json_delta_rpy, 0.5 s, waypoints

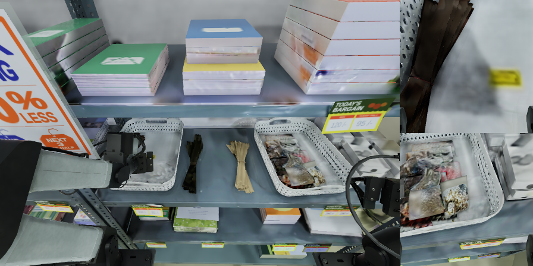R 134 -325 185, 81 -9 -58, -9 -100 2, 98. L 311 328 51, 73 16 -67, 14 -99 -8, 95. Camera -99 77 550, 75 2 -67, 2 -100 -2

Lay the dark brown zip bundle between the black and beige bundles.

{"right": {"position": {"x": 0.1, "y": -0.2, "z": 0.3}, "rotation": {"roll": -0.1, "pitch": 0.0, "yaw": -0.1}}, "left": {"position": {"x": 9.0, "y": 24.4, "z": 10.4}, "rotation": {"roll": 0.0, "pitch": -4.4, "yaw": 0.6}}}
